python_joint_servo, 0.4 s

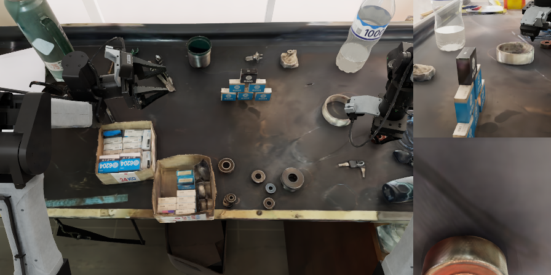R joints -13 126 98 -62 10 -82, 401 -430 26, -5 -17 -98, 94 -35 2, 58. L joints -1 129 72 59 79 0, 472 135 151, 17 -99 0, -99 -17 -2, 66. Camera -3 0 708, 49 3 -87, 2 -100 -3
right.servo_j([-0.223, 2.202, 1.702, -1.078, 0.176, -1.438])
right.gripper.move(0.058)
left.servo_j([-0.018, 2.252, 1.253, 1.022, 1.384, 0.003])
left.gripper.move(0.066)

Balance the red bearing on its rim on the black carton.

right.servo_j([-0.230, 2.203, 1.665, -1.061, 0.174, -1.444])
right.gripper.move(0.059)
